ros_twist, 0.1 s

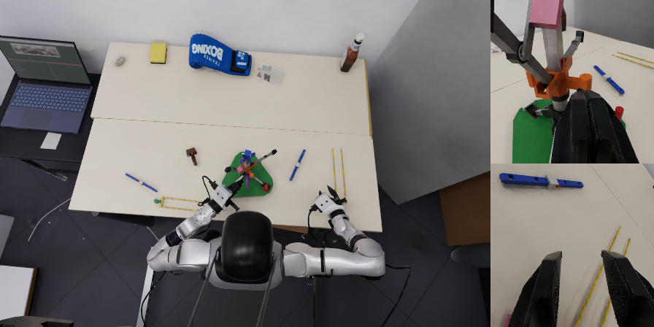R 255 -278 78, 85 21 -49, 49 -66 57, 31. L 246 32 148, 75 -66 -10, -66 -75 0, 0. Camera -13 14 1079, 33 1 -94, 6 -100 1

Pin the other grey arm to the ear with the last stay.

right_twist: {linear: {x: -0.108, y: -0.038, z: -0.022}, angular: {x: 0.47, y: 0.55, z: -0.18}}
right_gripper: {position: 0.032}
left_twist: {linear: {x: 0.000, y: 0.000, z: 0.000}, angular: {x: 0.00, y: 0.00, z: 0.00}}
left_gripper: {position: 0.000}
